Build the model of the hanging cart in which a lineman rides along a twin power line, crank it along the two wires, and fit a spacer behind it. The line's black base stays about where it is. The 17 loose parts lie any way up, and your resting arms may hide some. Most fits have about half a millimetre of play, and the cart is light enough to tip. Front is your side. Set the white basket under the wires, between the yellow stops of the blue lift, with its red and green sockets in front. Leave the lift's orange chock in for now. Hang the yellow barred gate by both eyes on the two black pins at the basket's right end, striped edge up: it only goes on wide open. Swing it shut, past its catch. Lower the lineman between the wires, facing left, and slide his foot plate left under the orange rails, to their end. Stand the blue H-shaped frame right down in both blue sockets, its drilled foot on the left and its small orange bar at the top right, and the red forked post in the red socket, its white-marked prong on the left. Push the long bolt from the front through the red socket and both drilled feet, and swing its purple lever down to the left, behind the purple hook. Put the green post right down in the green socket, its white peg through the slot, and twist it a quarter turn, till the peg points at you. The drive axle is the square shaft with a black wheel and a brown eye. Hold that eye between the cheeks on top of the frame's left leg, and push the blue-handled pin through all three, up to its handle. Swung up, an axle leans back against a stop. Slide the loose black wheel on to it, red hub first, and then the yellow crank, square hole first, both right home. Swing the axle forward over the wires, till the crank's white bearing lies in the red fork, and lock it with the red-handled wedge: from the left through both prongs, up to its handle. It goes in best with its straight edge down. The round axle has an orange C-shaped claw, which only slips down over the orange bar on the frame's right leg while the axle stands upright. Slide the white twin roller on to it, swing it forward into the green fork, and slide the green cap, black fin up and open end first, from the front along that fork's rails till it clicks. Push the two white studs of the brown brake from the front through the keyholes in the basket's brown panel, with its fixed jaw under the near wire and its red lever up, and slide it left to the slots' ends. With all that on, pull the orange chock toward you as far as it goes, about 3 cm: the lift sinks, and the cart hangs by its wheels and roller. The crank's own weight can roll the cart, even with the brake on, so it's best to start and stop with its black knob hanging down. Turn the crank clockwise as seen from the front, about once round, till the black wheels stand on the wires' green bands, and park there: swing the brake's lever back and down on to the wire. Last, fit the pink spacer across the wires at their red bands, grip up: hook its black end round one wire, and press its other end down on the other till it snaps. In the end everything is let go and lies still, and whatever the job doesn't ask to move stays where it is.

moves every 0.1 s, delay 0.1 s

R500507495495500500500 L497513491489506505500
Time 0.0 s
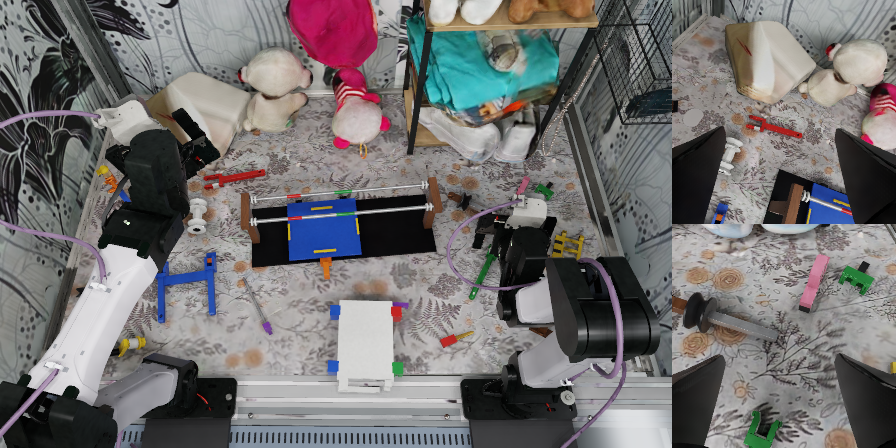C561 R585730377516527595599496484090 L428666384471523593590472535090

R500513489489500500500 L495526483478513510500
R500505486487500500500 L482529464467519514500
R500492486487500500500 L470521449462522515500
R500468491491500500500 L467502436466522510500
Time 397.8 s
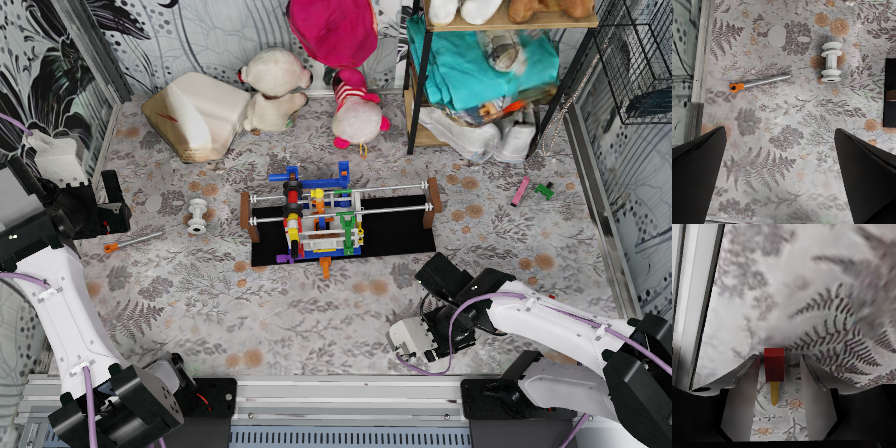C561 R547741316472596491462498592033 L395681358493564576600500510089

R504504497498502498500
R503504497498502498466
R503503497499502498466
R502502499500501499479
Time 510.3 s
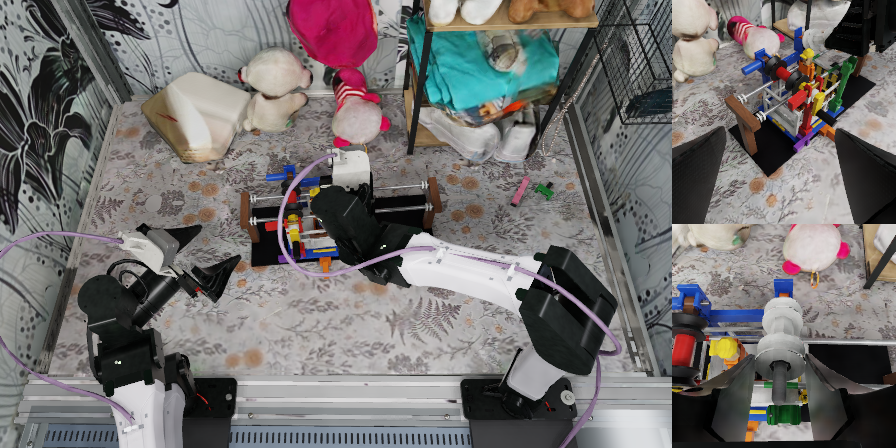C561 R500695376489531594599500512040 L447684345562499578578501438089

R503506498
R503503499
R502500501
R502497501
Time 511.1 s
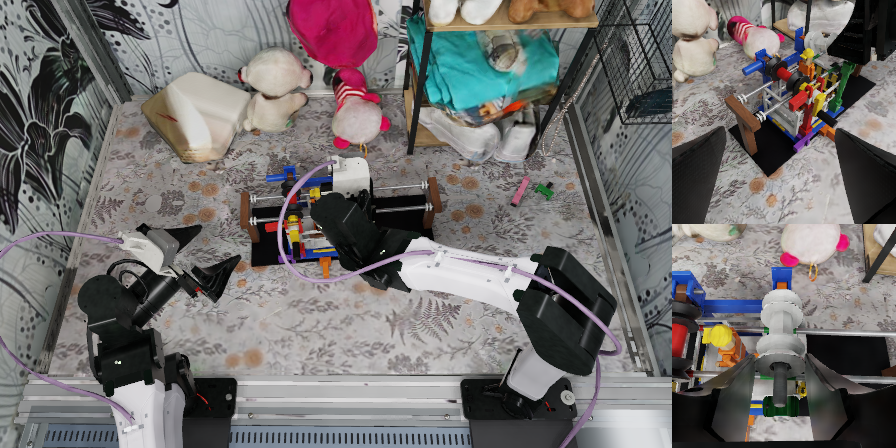C561 R501698374489532594599498512039 L447684345562499578578501438089

R500497501
R499497501
R500497501
R500498501
R500499501
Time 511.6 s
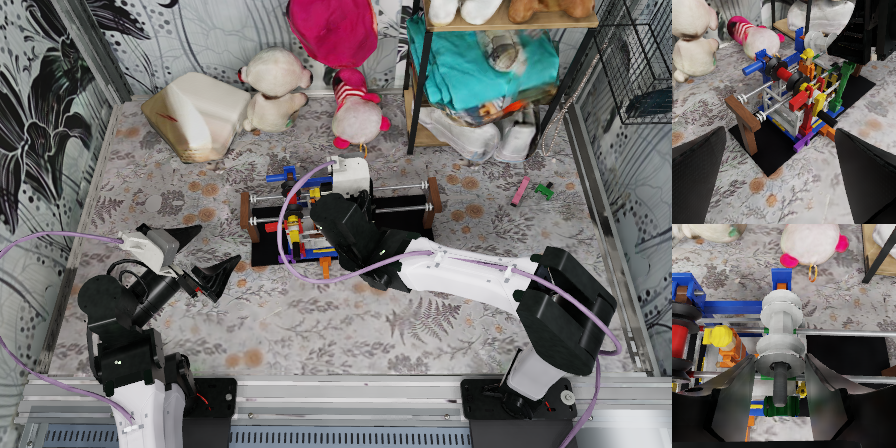C561 R501697374490532594599499511039 L447684345562499578578501438089

R500501500
R500504499
R501508498499500501500
R500511497
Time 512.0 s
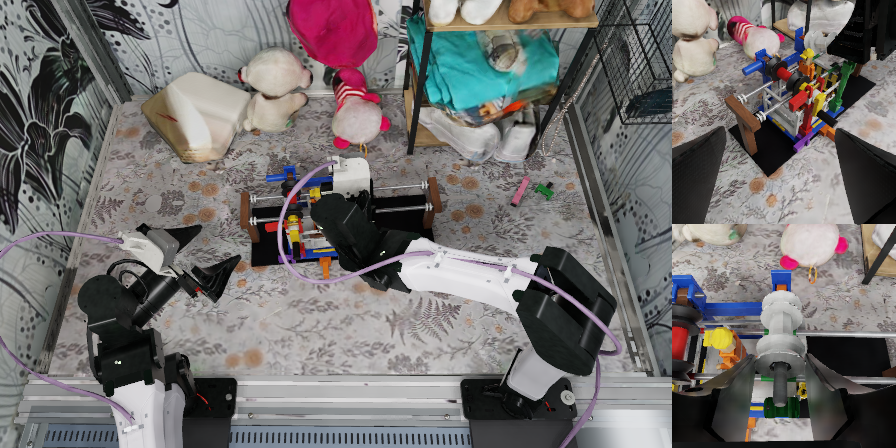C561 R501697374490531595599499511039 L447684345562499578578501438089

R500513497
R501516496497499499500
R501519496496499498500
R501521497495499497500
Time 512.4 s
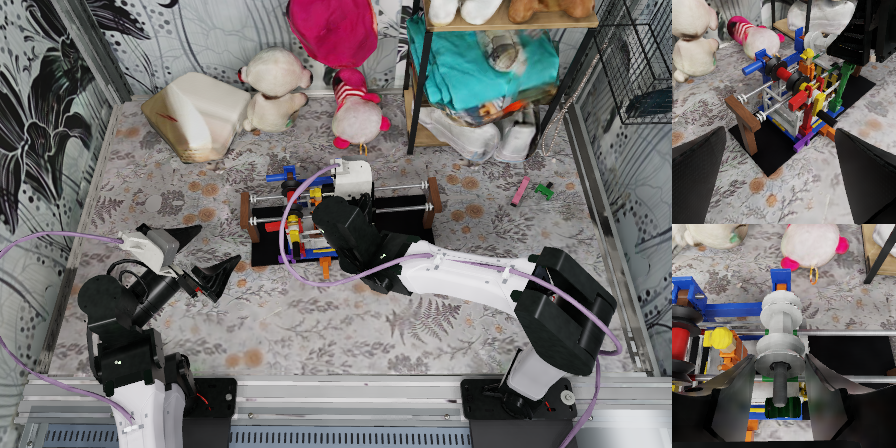C561 R501698374490529595599502510039 L447684345562499578578501438089

R502523497495499497500
R502523497494499496500
R502524497494499496500
R502523497494498495500
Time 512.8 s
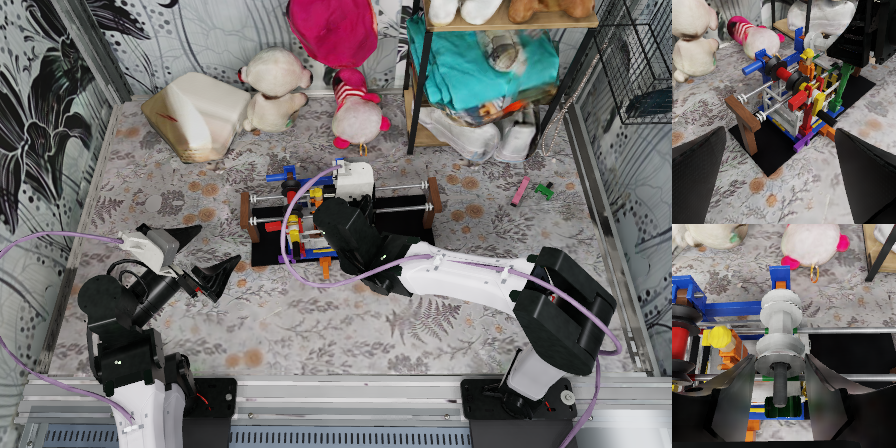C561 R501699374490529595599503509039 L447684345562499578578501438089

R502522497494498495500
R502521497495498495500
R502520497495498495500
R502520497495498495500
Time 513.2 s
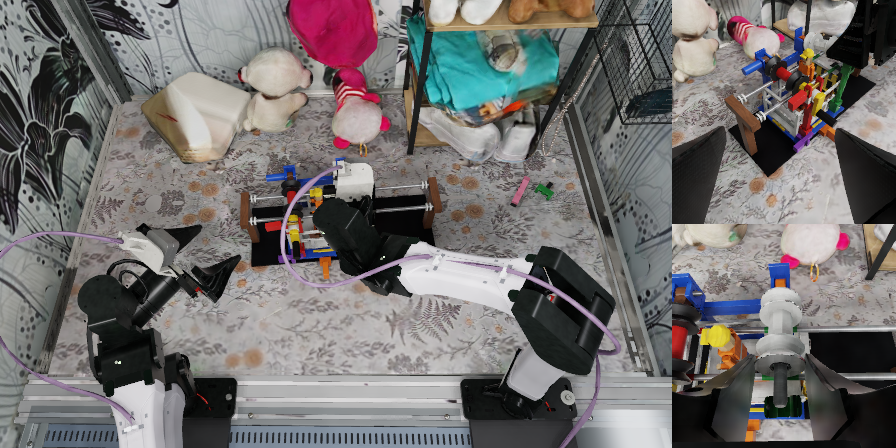C561 R501699374490529595600504509039 L447684345562499578578501438089

R502519498495498495500
R502518498495498495500
R501515498495498496500
R501510498496498497500
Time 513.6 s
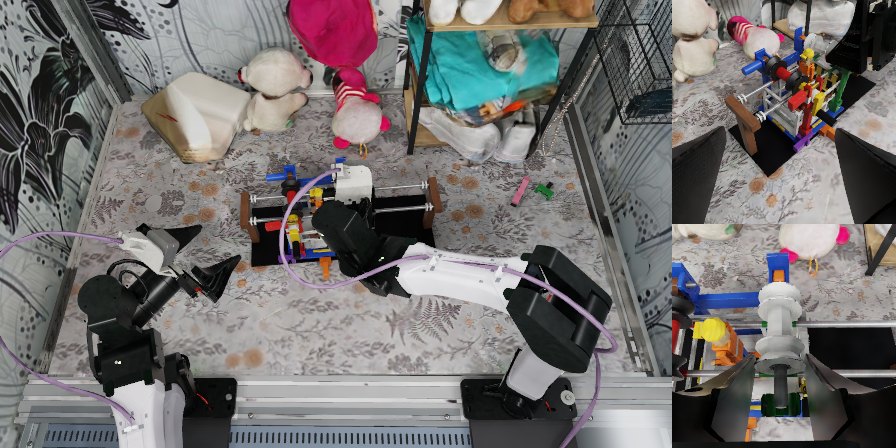C561 R501702374491531594600501509040 L447684345562499578578501438089

R500504499
hold
R499498500
R499497500
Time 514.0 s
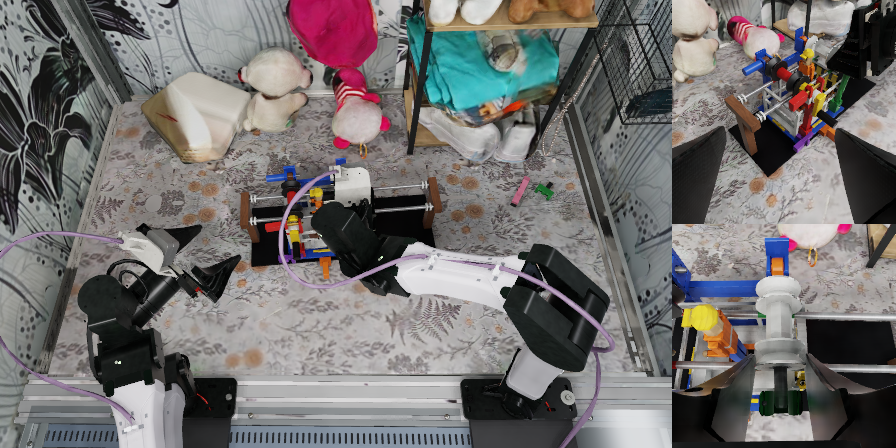C561 R502705373491535593599498511040 L447684345562499578578501438089

R499497500
R499497500
R499497500
R499498500
R499498500
R499498500
R499498500
R499498500500500501521
R499498500500500501521
R499497500501500501516
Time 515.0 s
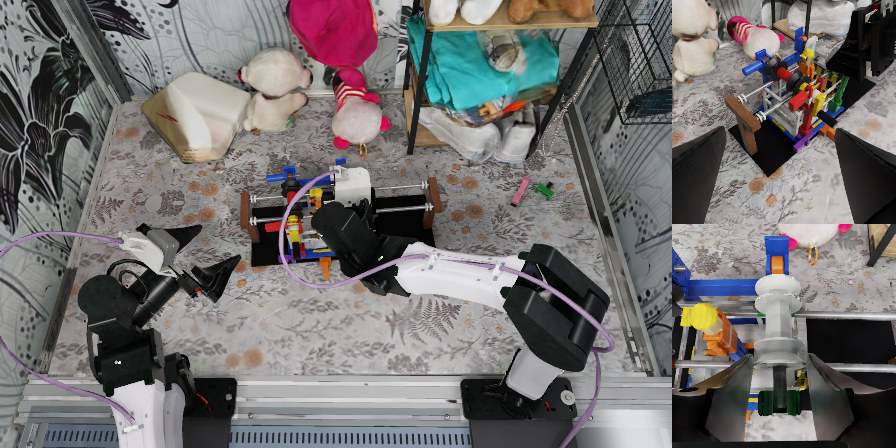C561 R502705373490536593599498511051 L447684345562499578578501438089

R498495501
R498494501
R498494501
R498494501
R499493499
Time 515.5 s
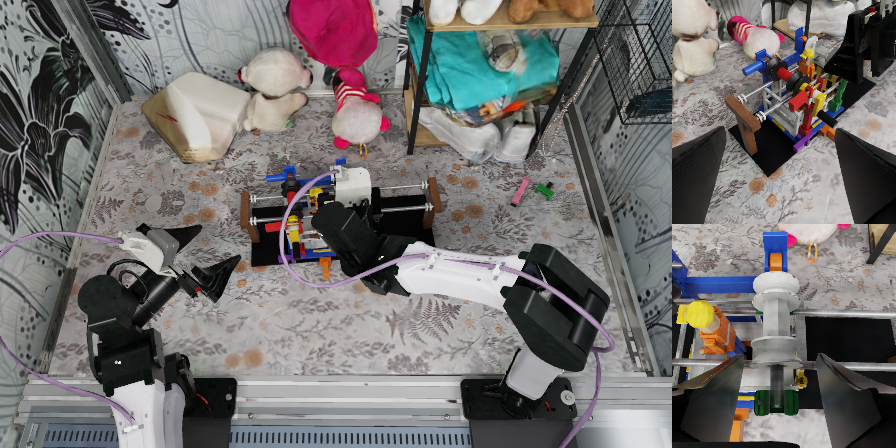C561 R502706373490536593599498511060 L447684345562499578578501438089

R500493496501500500500
R503491492500500498500
R505487488499501496500
R508482484499501496500
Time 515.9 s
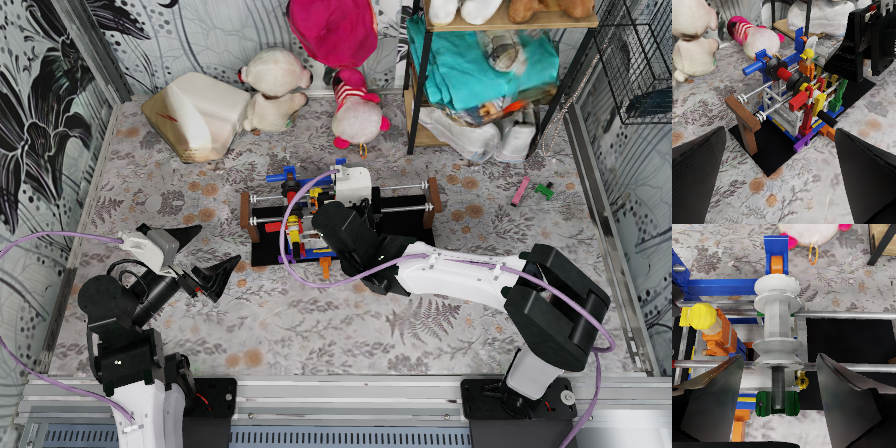C561 R502705373490536593599499511060 L447684345562499578578501438089

R508478482499502496500
R507468480502505499500
R507459479506507502500
R503461467511507507494
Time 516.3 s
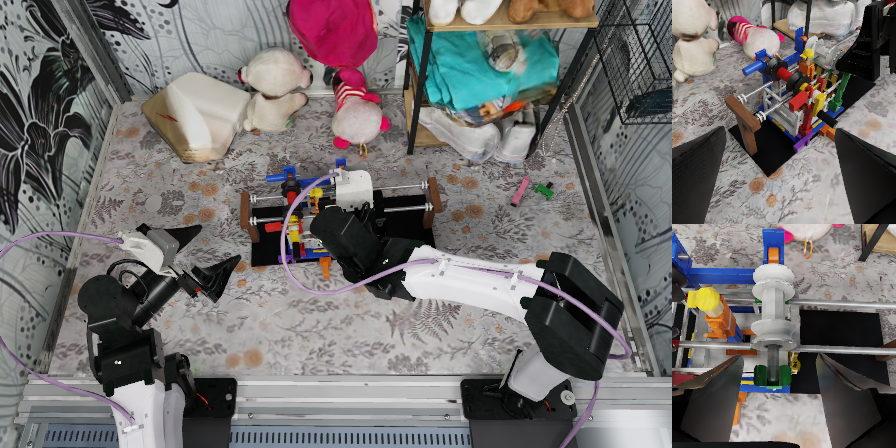C561 R503699367491536593599496511060 L447684345562499578578501438089

R500465457514506511494
R495496457515503514489
R494529463513501515493
R499555485511502510489
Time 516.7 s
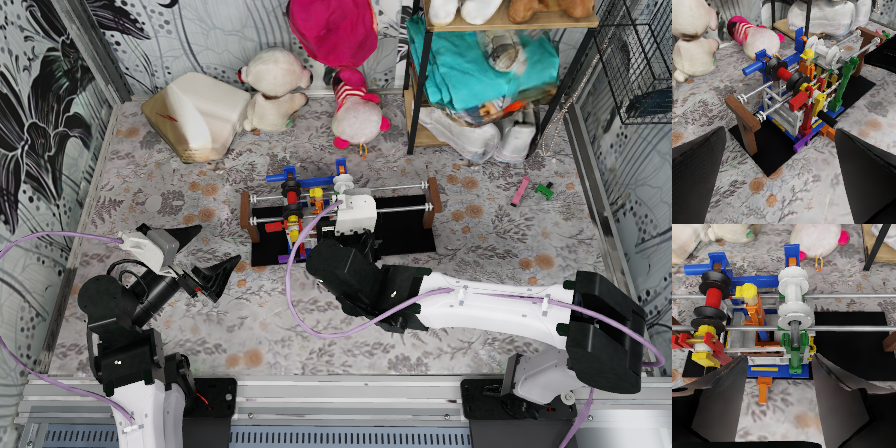C561 R500693354486525596599506513050 L447684345562499578578501438089

R500561502509502506493
R500555515508503503491
R501550520506502501495
R504540522504502499500
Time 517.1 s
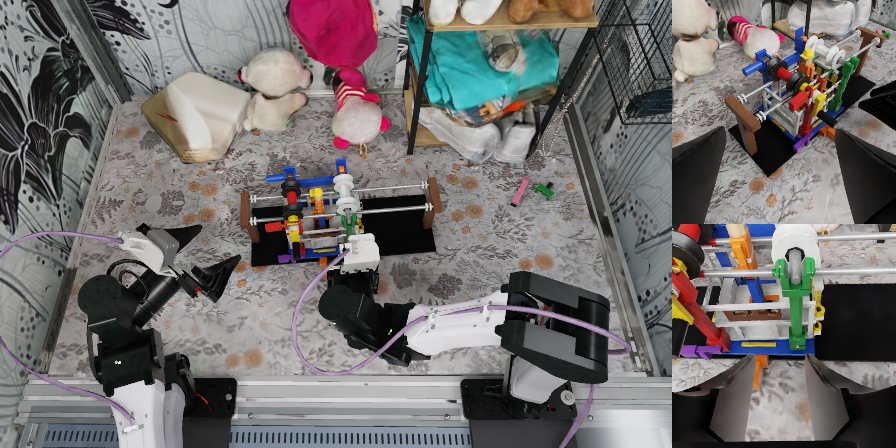C561 R501715352486519597599506513039 L447684345562499578578501438089

R505534520502501497500
R505526513500500495500
R505522508499499494500
R504516503498499494500
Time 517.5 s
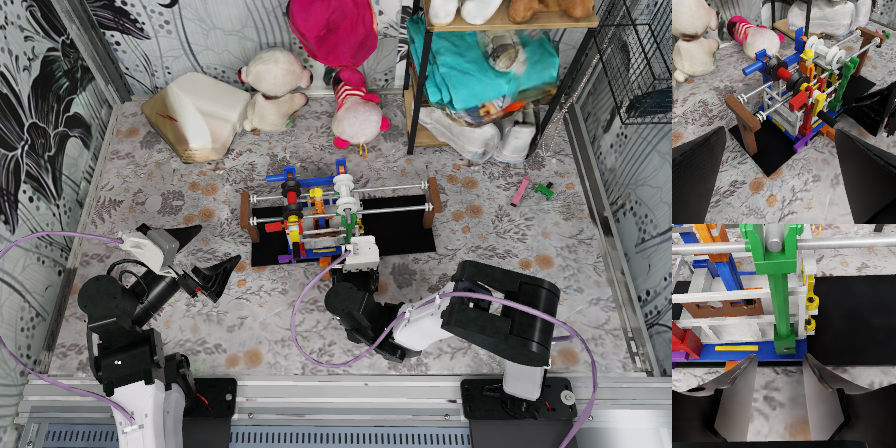C561 R503725358489517598599505510038 L447684345562499578578501438089

R504513501498499494500
R504511500498499495500
R504511500498499495500
R504511500498499495500
R504511500499499495500
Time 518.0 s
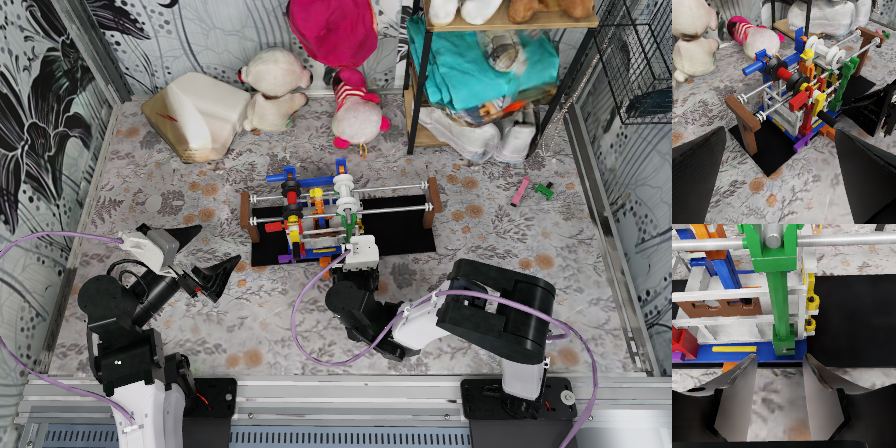C561 R503725359489517598599504510038 L447684345562499578578501438089

R504511499499499495500
R503509499499499495500
R501504499
hold
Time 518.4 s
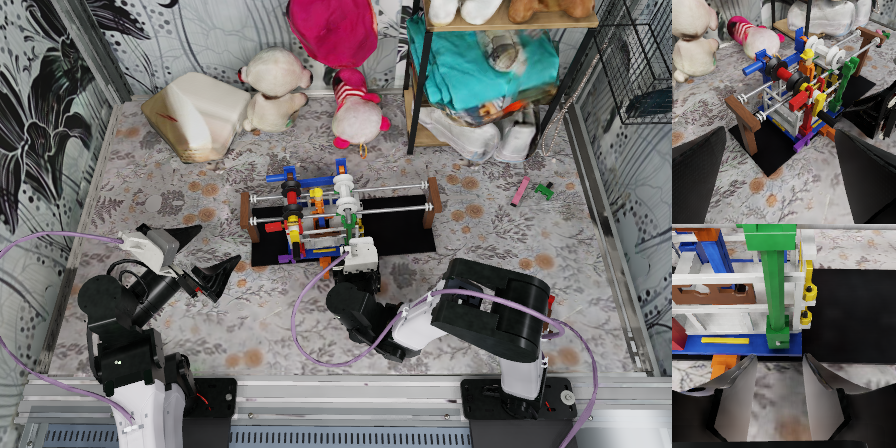C561 R504728359489519598599500511038 L447684345562499578578501438089

hold
hold
R499499503
R497500506
R496501513
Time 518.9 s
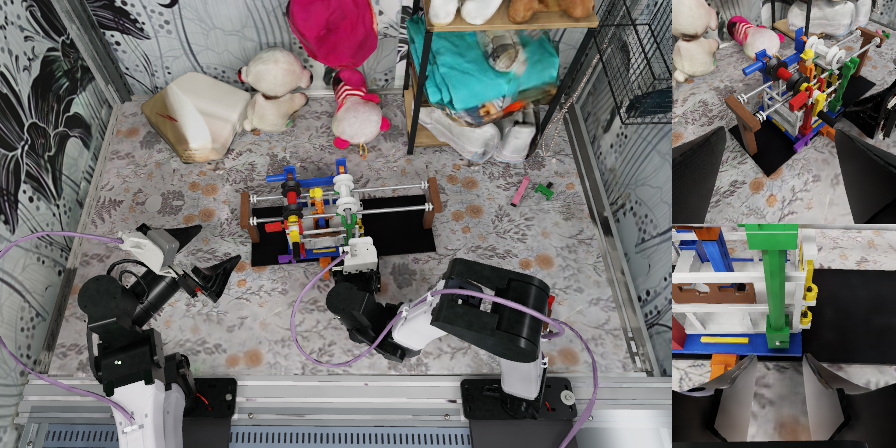C561 R504729359489519598599499511038 L447684345562499578578501438089

R494502518
R492500520
R488496519501500504500
R487492515502499505500
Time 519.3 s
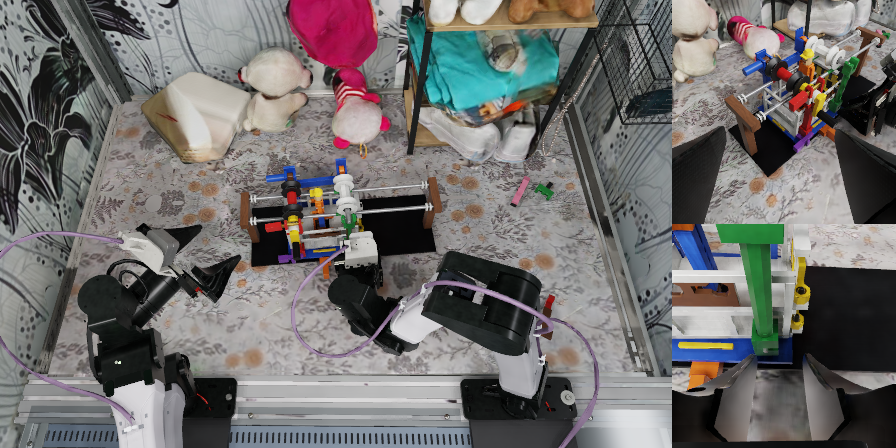C561 R506732363491521597599495510038 L447684345562499578578501438089

R488491511502499504500
R490490510502500505500
R490490510502500505500
R491491507502501505500
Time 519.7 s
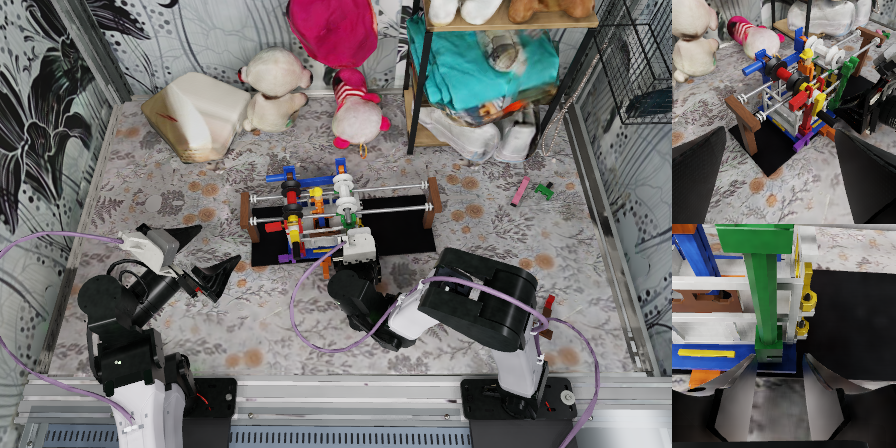C561 R505732365490521597599496511037 L447684345562499578578501438089

R492492505502500504500
R492492505502500504462
R492491505502500504462
R496493504502502503476
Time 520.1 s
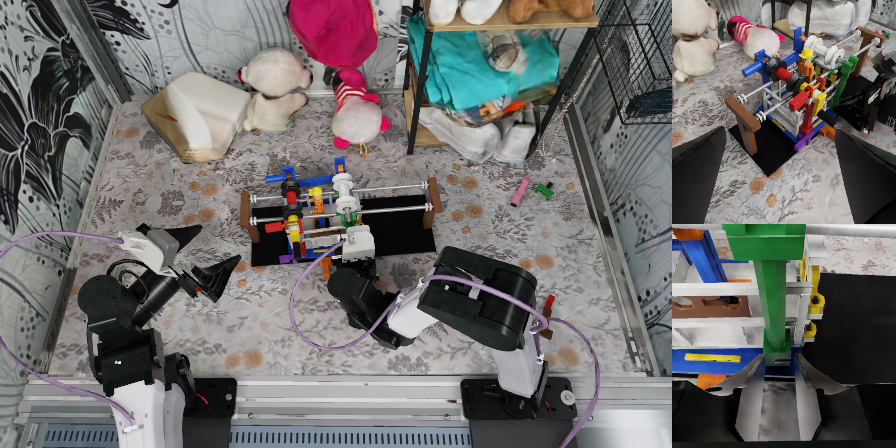C561 R503732365488521597599497512022 L447684345562499578578501438089

R497494503502502502481
R498494503502502502481
R498494503501502502480
R499494502
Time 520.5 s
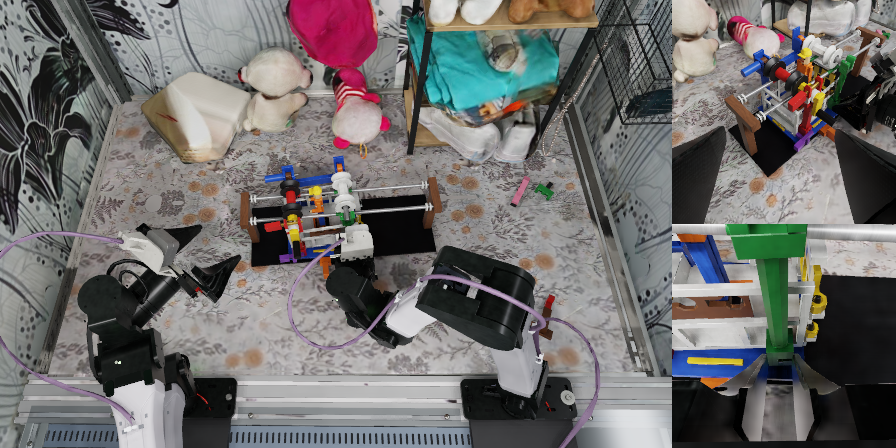C561 R503732366489521597599497512020 L447684345562499578578501438089

R499494502
R499495501
R499495501
R499495501
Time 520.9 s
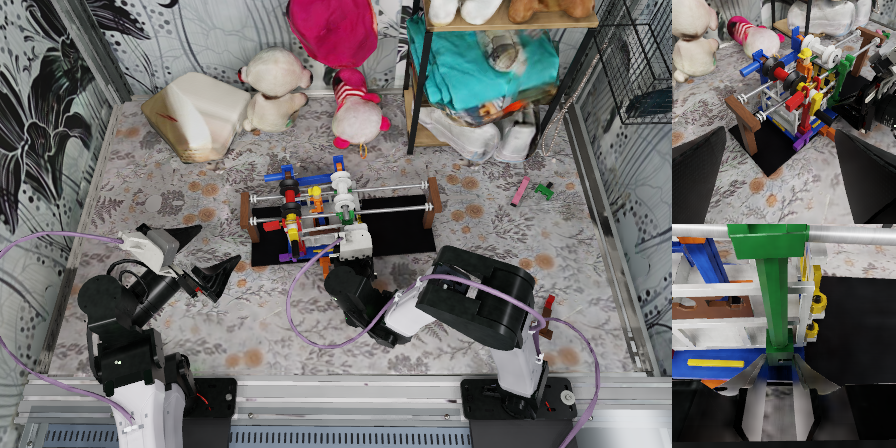C561 R503731366490521597599497511020 L447684345562499578578501438089

R500495501
R499495501
R499496501
R500496501
R500496500
R500496500
R500496501
R500496500
R499497499
R499497498
R500498497
R500499496500501501490
R500499495
R500500494499501500490
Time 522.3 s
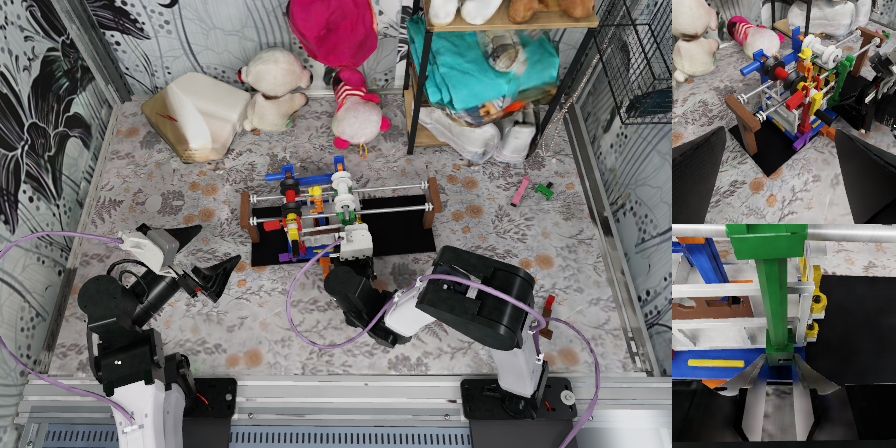C561 R503732366490521597599498511020 L447684345562499578578501438089

R500500493
R501501493
R502501492498501498490
R503502492497501498490
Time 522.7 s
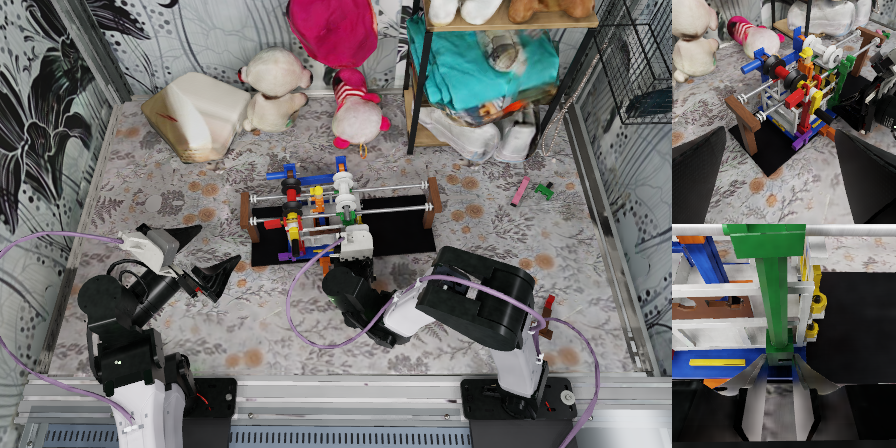C561 R503732366491522597600500509020 L447684345562499578578501438089

R503502492497501498490
R502503492497501498490
R501503493497501499490
R501502493497502499490
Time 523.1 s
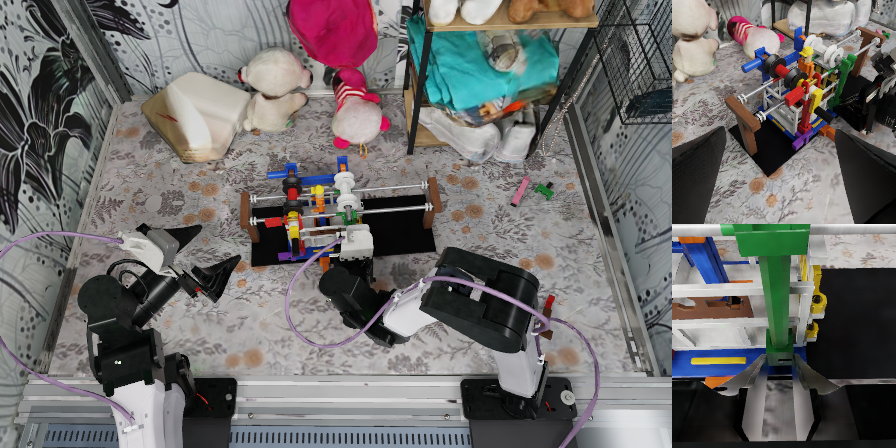C561 R503731365493523597600501507020 L447684345562499578578501438089

R501502493
R501502493
R501503494
R501503494
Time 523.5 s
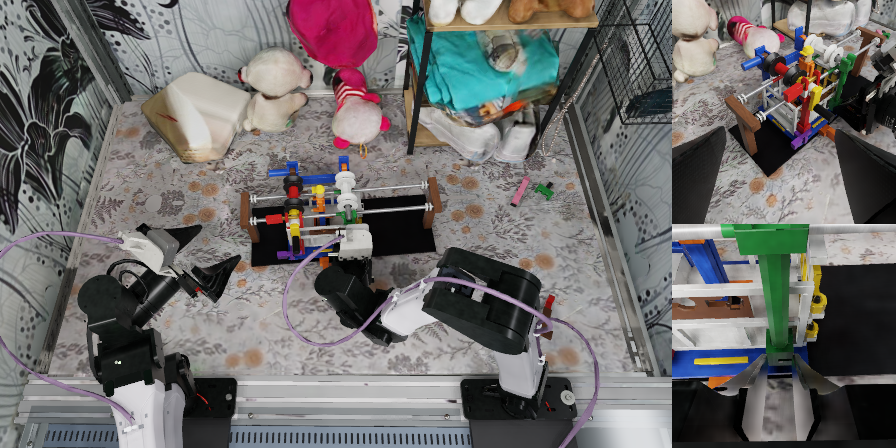C561 R502731365494524597600502505020 L447684345562499578578501438089

R501503494
R501503494
R501503495
R501503496
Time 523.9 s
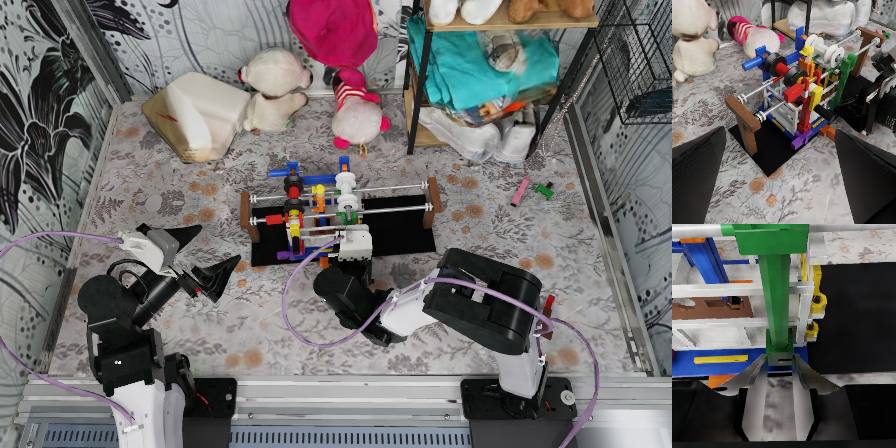C561 R502731364495525597600501505020 L447684345562499578578501438089

R501503497
R500503498
R500503498
R500503498
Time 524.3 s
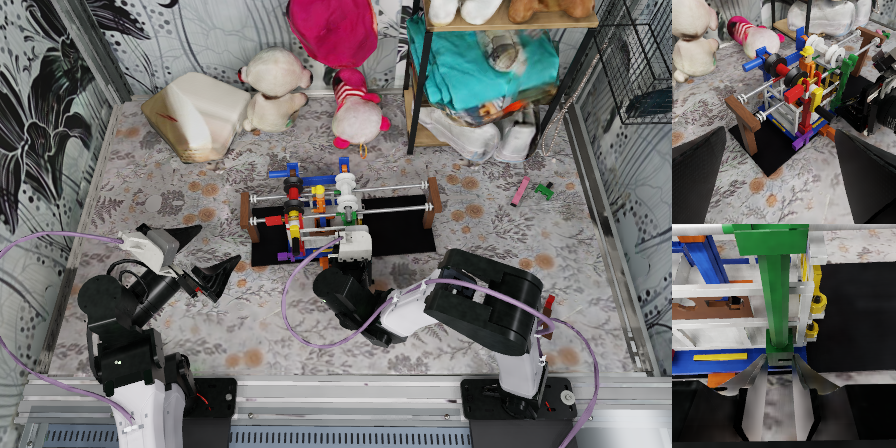C561 R503731364495525597600501505020 L447684345562499578578501438089

R500503498
R500503498
R500503498
R500503498
R500503498
R500503499
R501502499
R500502499500499500490
R500502498
R500501498
R499501498
hold
R499500499501500502490
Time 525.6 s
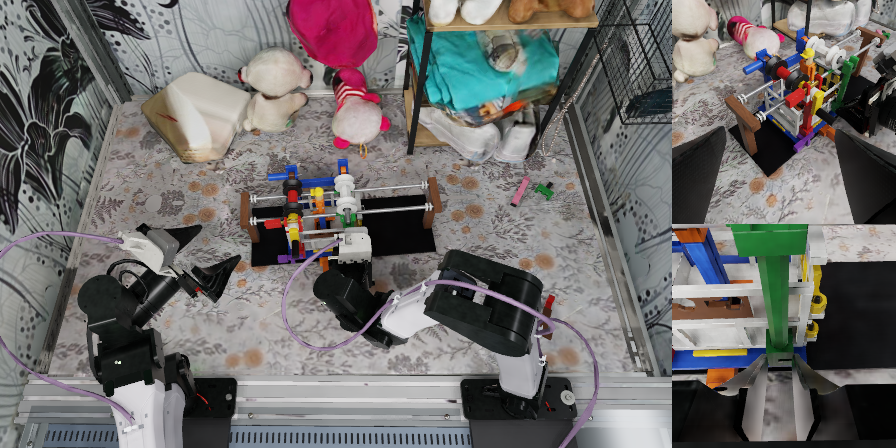C561 R503731363495525597600499506020 L447684345562499578578501438089

hold
hold
hold
R499501500
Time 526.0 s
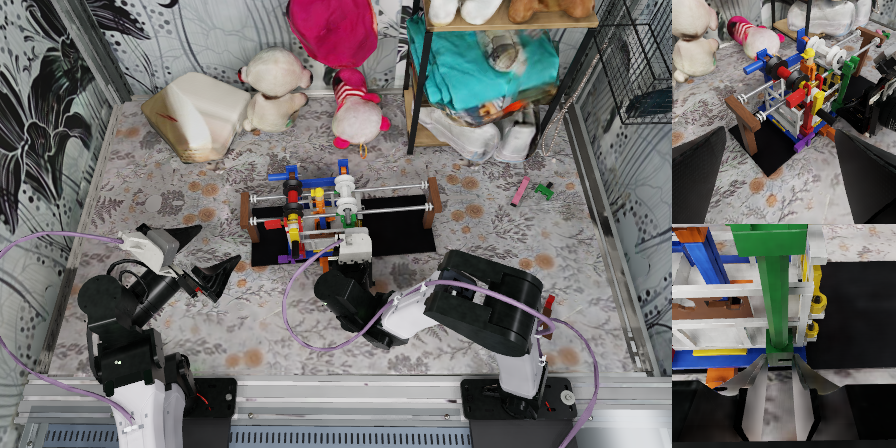C561 R503731363494525597600500506020 L447684345562499578578501438089

R499502500
R499503501
R499503501
R499504501
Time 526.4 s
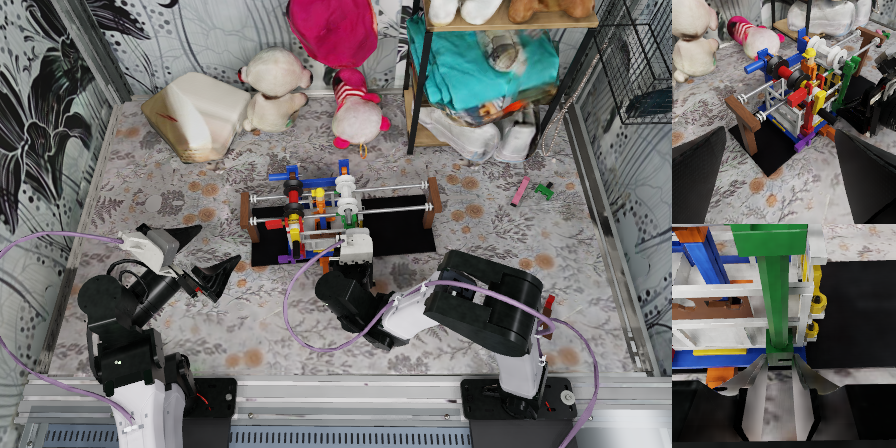C561 R503731363494524597600501506020 L447684345562499578578501438089

R499504501
R499503501
R499503502
R499503502
R499503502
R499503501
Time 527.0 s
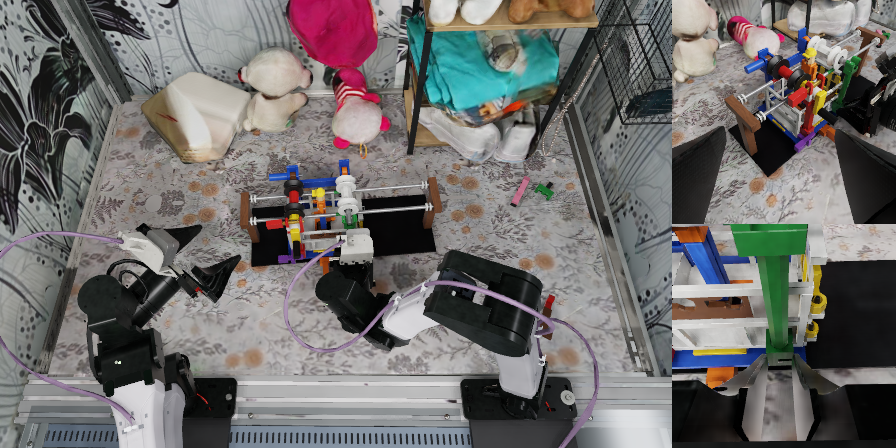C561 R503731363494524597600501506020 L447684345562499578578501438089

R499503501
R499503501
R499503501
R499503501
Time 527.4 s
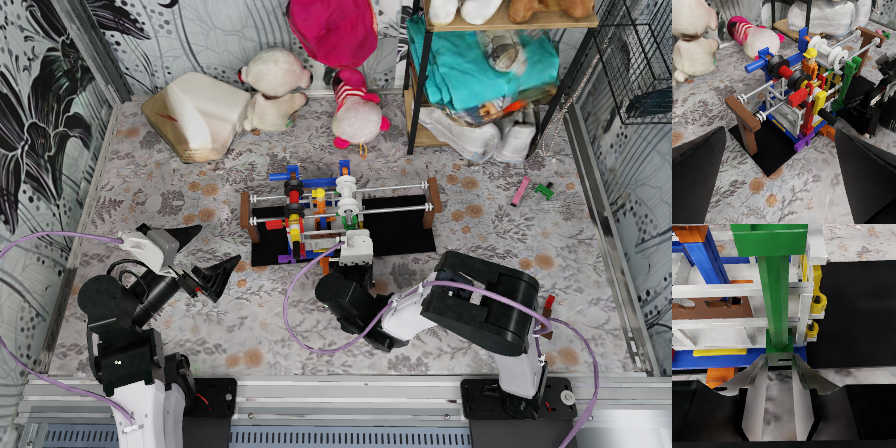C561 R503732363495523597600501505020 L447684345562499578578501438089

R499502501
R499502501
R499502500
R498502500
R499502500
R498502500
R498502500
R498502500
R498501500499499499490
R497500500
R497500500499499498490
R496499500
R496499500
R496499500
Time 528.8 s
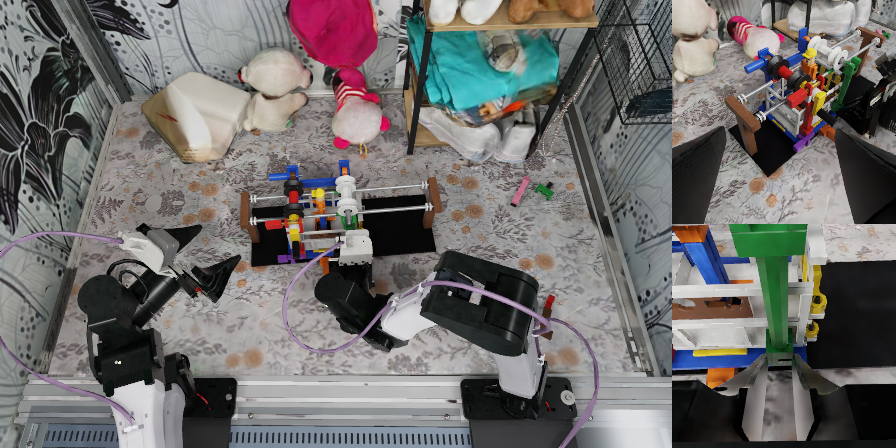C561 R503732363495523597600500505020 L447684345562499578578501438089

R497499500
R497499501
R498500501499500501490
R498501501
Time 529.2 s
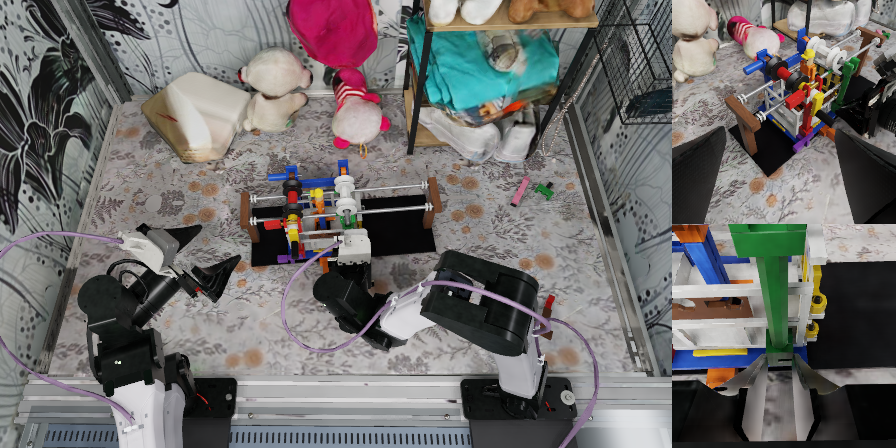C561 R502732363495524597600499505020 L447684345562499578578501438089

R499501501500500503490
R501499501
R501500501
hold
